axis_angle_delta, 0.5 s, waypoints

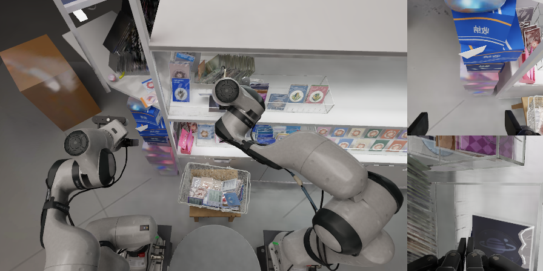R 565 -4 609, 62 -1 -78, -78 -1 -62, 6. L 350 405 535, 48 1 -88, -1 -100 -1, 89. Camera -84 42 1379, 49 3 -87, 5 -100 -1

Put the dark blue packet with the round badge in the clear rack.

right position: -0.1 0.2 0.0; rotation: 0.48 0.75 0.45 0.4; gripper: 0.0
left gripper: 8.9
